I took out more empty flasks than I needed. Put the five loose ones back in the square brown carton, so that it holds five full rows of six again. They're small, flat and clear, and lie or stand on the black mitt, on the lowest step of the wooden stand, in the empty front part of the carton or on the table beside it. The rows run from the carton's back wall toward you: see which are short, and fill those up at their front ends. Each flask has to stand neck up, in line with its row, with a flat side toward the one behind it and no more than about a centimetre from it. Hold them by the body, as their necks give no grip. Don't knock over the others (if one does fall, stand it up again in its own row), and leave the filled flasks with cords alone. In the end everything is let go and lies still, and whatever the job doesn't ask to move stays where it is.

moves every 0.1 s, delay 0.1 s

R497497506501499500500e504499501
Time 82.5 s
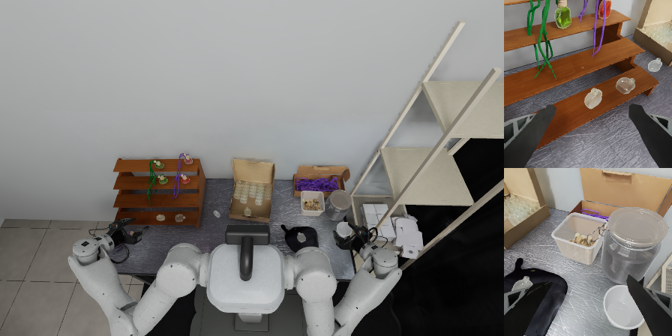C557 R594781357469559575593503536082e559762254 L369781363542558570587498450083e398748262

R488489523503496501500e516498505
R474481542505492503500e531495511
R458478553505489505500e543490517
R445483552501487506500e550485521
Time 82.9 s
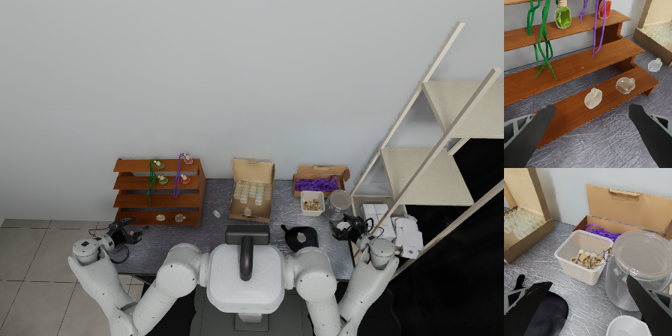C557 R589777366465555576591503540082e565761256 L369781363542558570587498450083e398748262

R436494543495486506500e554479526
R434508529489486504500e553473529
R440523512484488501500e548469530
R451534497481490498500e541468528
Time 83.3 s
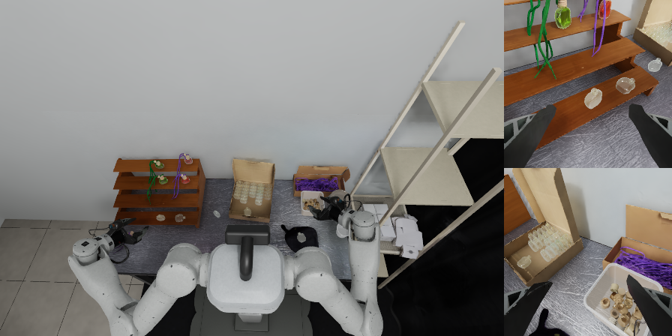C557 R566773385448555565582513555082e586753265 L369781363542558570587498450083e398748262

R464538486481492496500e533469525
R479533483484495495500e523475519
R490522486490497496500e513484512
R496509494496498498500e505493505
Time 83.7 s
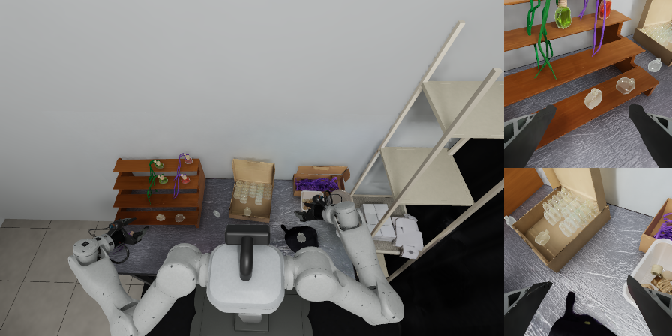C557 R551787381444571543577526558082e601741275 L369781363542558570587498450083e398748262

R499503498
hold
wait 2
R498499502500500501500e500501501
R492498506500501502500e499503505
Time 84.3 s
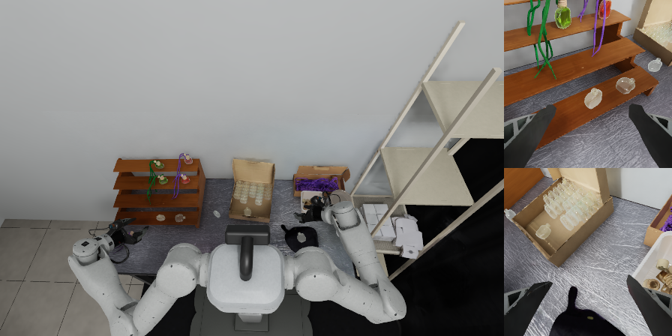C557 R550789380444573540577526558082e602739276 L369781363542558570587498450083e398748262

R484495512501503504500e499506510
R476493517501503506500e498508516
R468492520500503508500e498509522
R465492522499503508500e498509527
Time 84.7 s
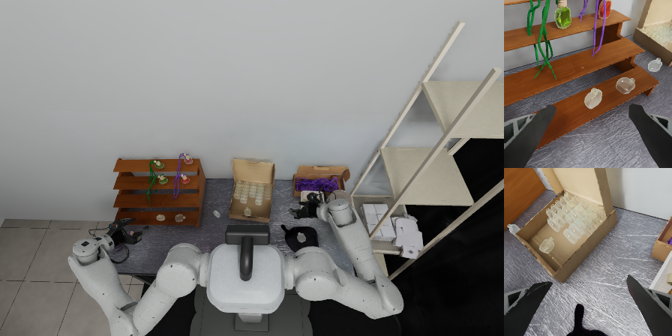C557 R543787386441568543577531555082e602741281 L369781363542558570587498450083e398748262

R462493521497503507500e497508530
R461495519496503505500e497506534
R461497515495502504500e497503535
R464500511493501501500e497500536
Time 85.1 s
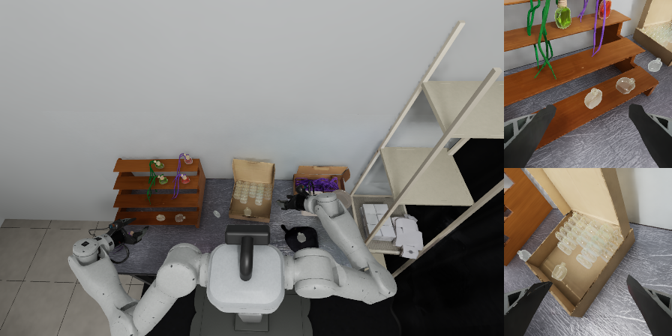C557 R528785394437565543577541549082e601744293 L369781363542558570587498450083e398748262

R468503507492501498500e497497537
R473505502491500496500e497493536
R479509498491499494500e498490534
R487511497492498492500e498488531
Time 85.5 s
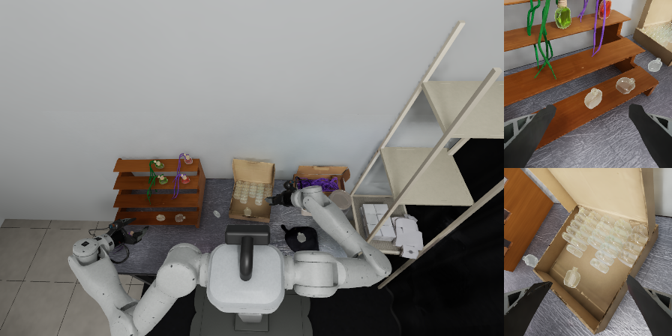C557 R516787396440572535579545542082e600742307 L369781363542558570587498450083e398748262

R493511495492498491500e498487527
R498510494493499490500e498487523
R501508495495499491500e499489518
R502506496497499494500e499491512
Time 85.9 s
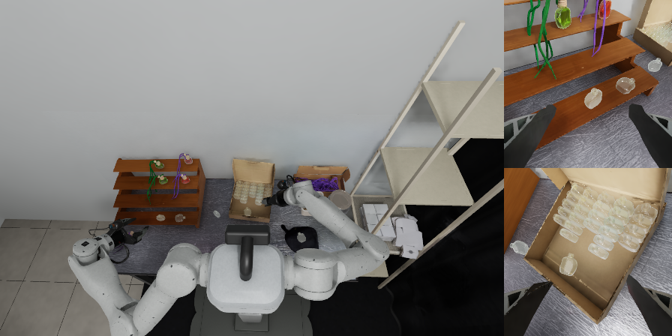C557 R514792394449582526583540538082e600738317 L369781363542558570587498450083e398748262

R502503498498500496500e500494507
R501501499e500498503
hold
hold
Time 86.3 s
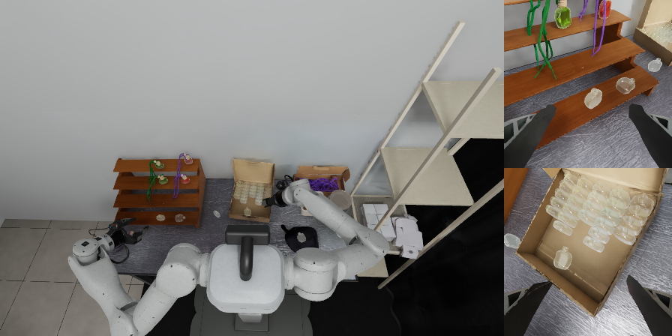C557 R515793393453585523585537537082e600736320 L369781363542558570587498450083e398748262

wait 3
R495502501499500501500e497502503
R483506503497502502500e490505513
R468513506493504501500e480507526
R456519505490504499500e469507539
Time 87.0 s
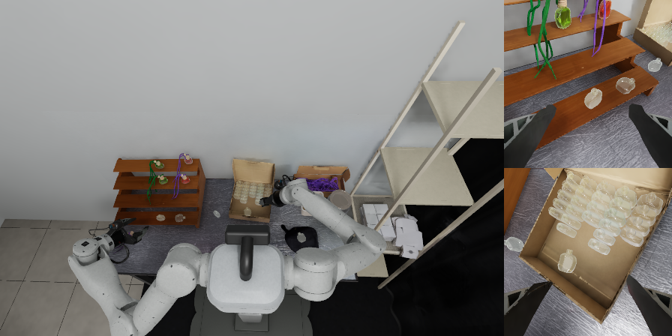C557 R510795394452585521585540534082e597737324 L369781363542558570587498450083e398748262

R450523502489504495500e460503546
R453526497488504490500e453496549
R461526493488503484500e448487550
R477524493491503478500e446479546
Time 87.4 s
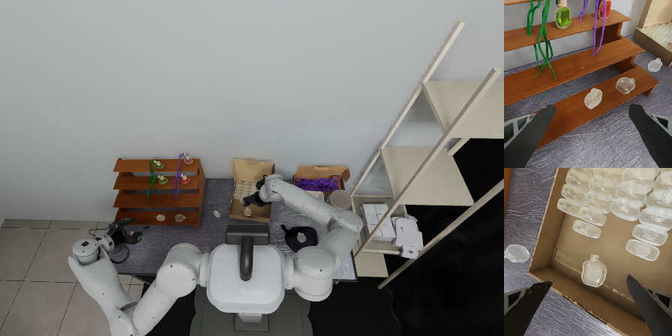C557 R491805394461592508591537521082e581737342 L369781363542558570587498450083e398748262

R491518495495503475500e448474538
R503511498497502476500e454474529
R508504502499502480500e464477520
R508501505501502487500e478485511
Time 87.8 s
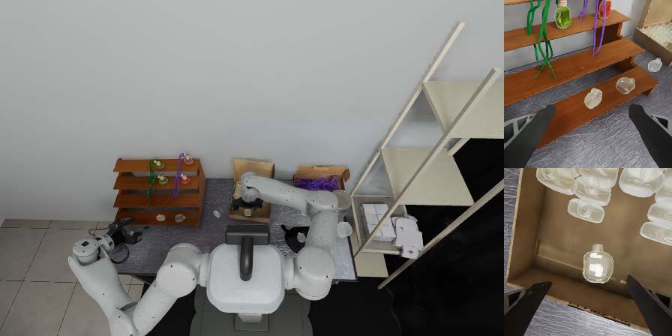C557 R487811391488599500598511515082e563729356 L369781363542558570587498450083e398748262

R505500504501501494500e491493504
R503500502
hold
hold
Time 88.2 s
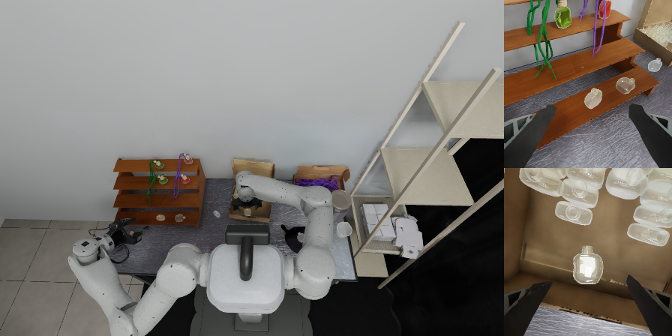C557 R489811392500600500599500513082e558726359 L369781363542558570587498450083e398748262

hold
R500504501500500500469
R499507502500500500469
R499509501500500500481
R499509500e496496502
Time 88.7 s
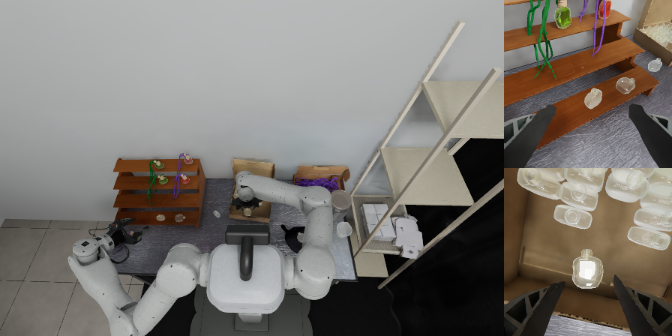C557 R488813393500600500599500513053e557726360 L369781363542558570587498450083e398748262

R499509499e496494503
R500506502
R500504501
R500504501
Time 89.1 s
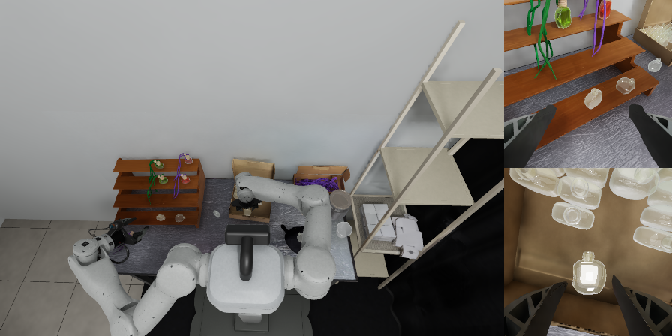C557 R488816393500600500599500513052e556725360 L369781363542558570587498450083e398748262

R500505500
R500506499
R499506498
R499505498
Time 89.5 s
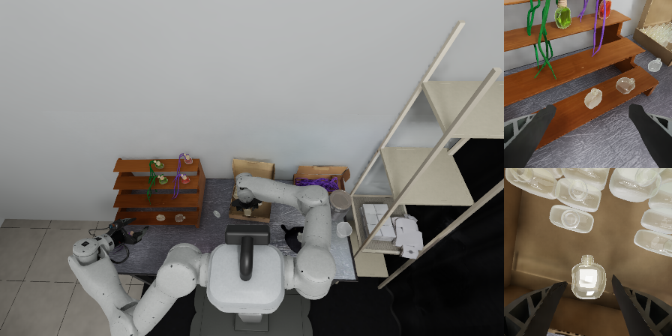C557 R488817393500600500599500513052e555725360 L369781363542558570587498450083e398748262

R500505498
R500505499
R500505499e498498501
R500505499e498497501
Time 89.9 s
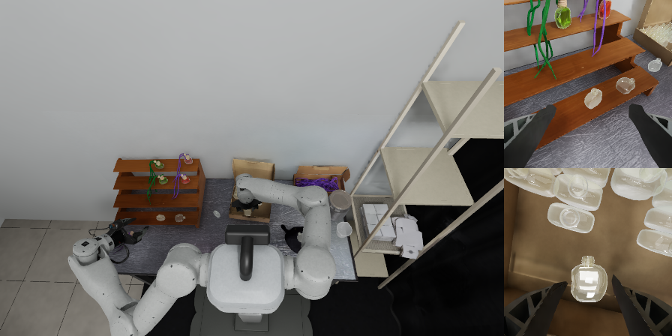C557 R488819393500600500599500513052e555726360 L369781363542558570587498450083e398748262

R501504500
R500504500
R499504500
R499504499
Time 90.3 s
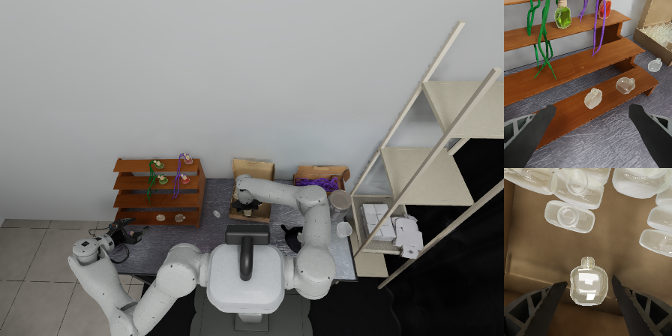C557 R488820393500600500599500513052e554726360 L369781363542558570587498450083e398748262

R500503499
R500502499
hold
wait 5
R500500500500500500472
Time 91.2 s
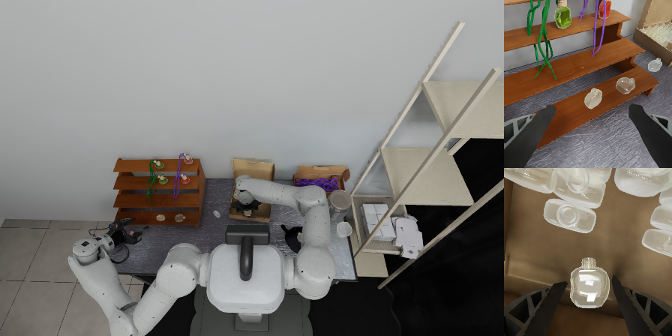C557 R488821393500600500599500513052e554726360 L369781363542558570587498450083e398748262

R500500500500500500472
R500500500500500500483
R500500500500500500489
R500500500500500500489
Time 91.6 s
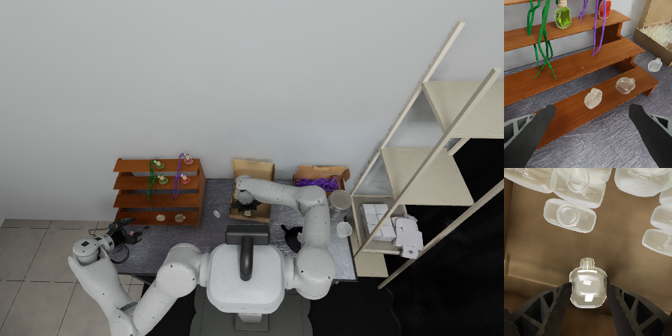C557 R488821393500600500599500513035e554726360 L369781363542558570587498450083e398748262

R500500500500500500489
R500492500
R500484500
R500472502
R500464503
R499475503
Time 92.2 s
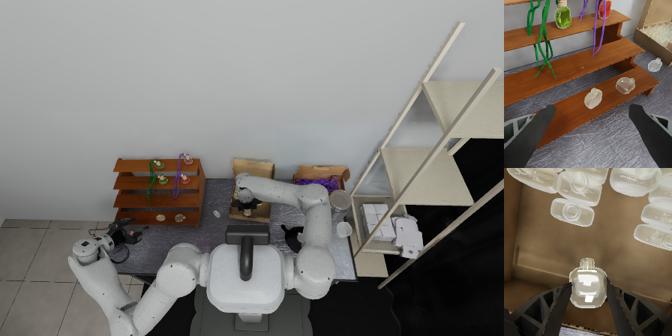C557 R488814392501600499599499513035e555723361 L369781363542558570587498450083e398748262

R499490503
hold
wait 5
R500500501502499499490e500499500
R503500504506498497490e499496501
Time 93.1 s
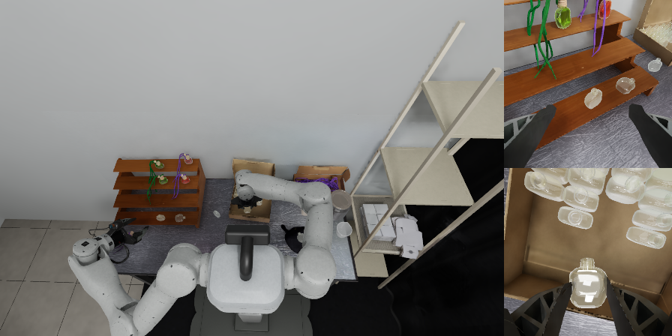C557 R488810393500600500599500513035e557721361 L369781363542558570587498450083e398748262

R507500507512495494490e498491502
R508498510519493492490e497487503
R507495511524491492490e496483504
R505491510526488493490e496480504
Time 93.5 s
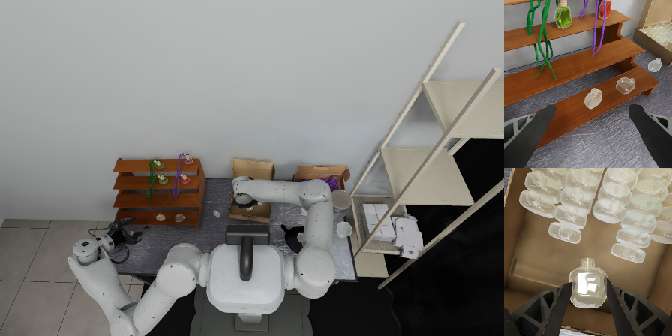C557 R491809396508598517598489516035e556718362 L369781363542558570587498450083e398748262

R501486507527486496490e496478504
R497482501527484499490e496477503
R494480493525482502490e496476502
R492480484521481505490e496475501
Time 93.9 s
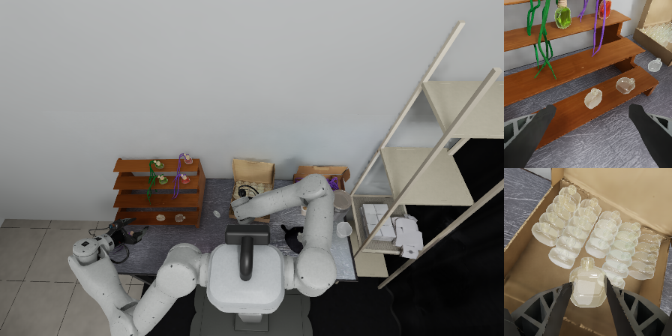C557 R491802400505580560593474527035e555708363 L369781363542558570587498450083e398748262

R491481476517481507490e496476501
R492482470512482508490e496478500
R495485467508485508490e497481499
R497487470505488507490e497484499
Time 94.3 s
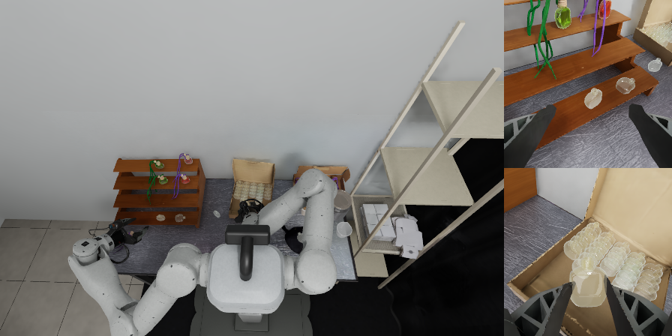C557 R486793392480563575587476543035e554699364 L369781363542558570587498450083e398748262

R499491474502490505490e498488499
R500495484501494503490e499492499
R500499493e499497500
R499500498
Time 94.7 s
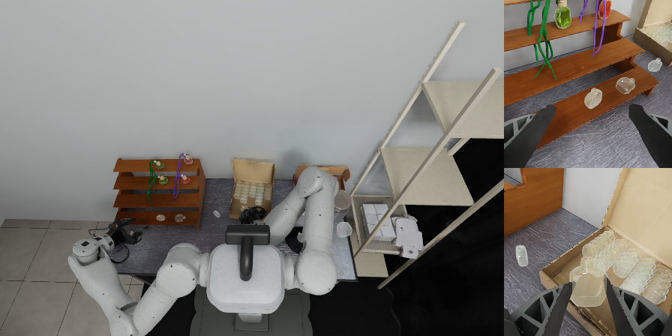C557 R486790383468558574583480552035e553695363 L369781363542558570587498450083e398748262

hold
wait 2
L505499503500502499500e497498502
L518497512500507496500e489494506
L535494522499514493500e479487513
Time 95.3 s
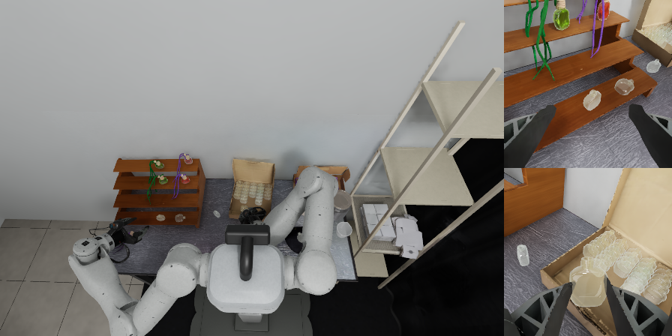C557 R485790383468558574583480552035e553695363 L371781364544557569586496448083e396747263

L550493526496519490500e470480520
L559494523493522488500e466473526
L562496515490523486500e464468531
L559499505486522486500e466464534
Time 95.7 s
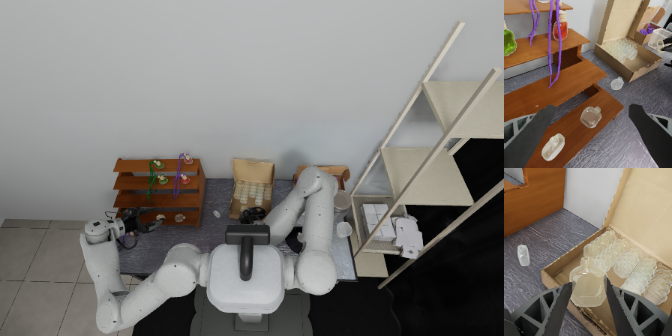C557 R485790383467558574583480552035e553695363 L389778372566552554571483431083e387740269

L551502496483520488500e470461536
L541503491482516490500e475460536
L529504488482512492500e481462534
L518505487483508495500e486467530
